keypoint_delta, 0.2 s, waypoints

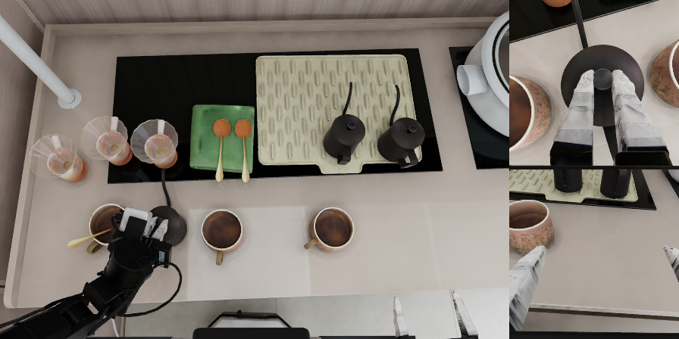R 321 717 -25, -7 17 98, 100 -4 7, 101. L -179 745 119, 19 64 74, 97 0 -25, 16. Camera 853, 1 95 30, 100 -1 0

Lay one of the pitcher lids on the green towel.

R500500500 L500499500484500504515500497
